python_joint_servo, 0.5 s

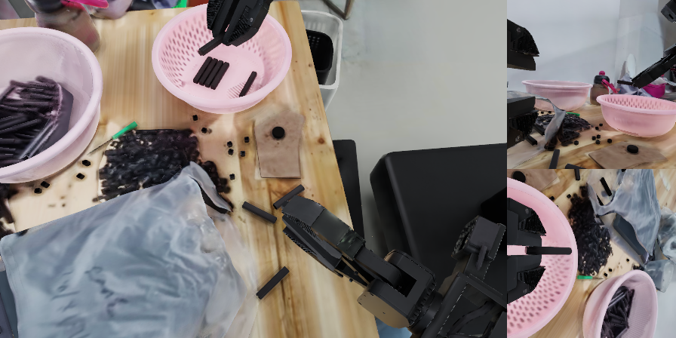R joints -56 -41 22 -105 -39 81 31, 603 -182 133, 56 53 -64, 69 -73 0, 10. L joints -69 74 -85 -115 -13 -3 10, 545 128 135, 70 -71 -6, -9 0 -100, 32. Camera 607 273 549, -5 -45 -89, -99 10 1
right.servo_j([-0.984, -0.711, 0.380, -1.826, -0.673, 1.406, 0.547])
right.gripper.move(0.010)
left.servo_j([-1.201, 1.287, -1.481, -2.014, -0.220, -0.054, 0.175])
left.gripper.move(0.032)

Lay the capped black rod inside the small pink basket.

right.servo_j([-1.195, -0.643, 0.690, -1.642, -0.588, 1.522, 0.612])
right.gripper.move(0.000)
left.gripper.move(0.033)
